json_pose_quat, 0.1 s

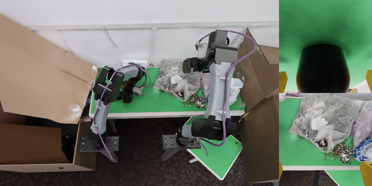R 276 -274 328, 50 -2 -86, 2 -100 3, 93. L 304 101 30, -8 40 -91, -99 -11 4, 93. Camera -194 20 899, 51 -2 -86, -3 -100 1
{"right": {"position": [0.276, -0.274, 0.328], "rotation": [0.011, 0.965, 0.011, 0.261], "gripper": 0.093}, "left": {"position": [0.304, 0.101, 0.030], "rotation": [0.124, -0.727, 0.654, 0.169], "gripper": 0.093}}

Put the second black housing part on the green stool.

{"left": {"position": [0.307, 0.104, 0.025], "rotation": [0.132, -0.729, 0.652, 0.158], "gripper": 0.084}}
